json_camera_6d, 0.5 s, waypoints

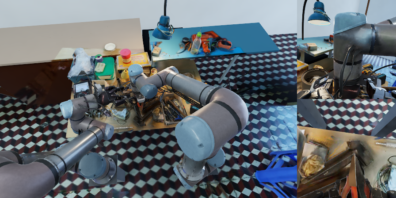R -54 40 1020, 4 62 79, -97 21 -11, 45. L -125 -39 842, 80 -29 53, 58 60 -55, 64. Camera 1006, -1 -50 -86
{"right": {"position": [-0.054, 0.040, 1.020], "rotation": [0.234, 0.759, -0.607, -0.971, 0.209, -0.112], "gripper": 0.045}, "left": {"position": [-0.125, -0.039, 0.842], "rotation": [0.161, -0.745, -0.648, 0.578, 0.603, -0.550], "gripper": 0.064}}

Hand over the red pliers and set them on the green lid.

{"right": {"position": [-0.052, 0.073, 1.059], "rotation": [0.277, 0.747, -0.604, -0.959, 0.249, -0.132], "gripper": 0.046}, "left": {"position": [-0.125, -0.039, 0.842], "rotation": [0.161, -0.744, -0.648, 0.577, 0.604, -0.550], "gripper": 0.064}}
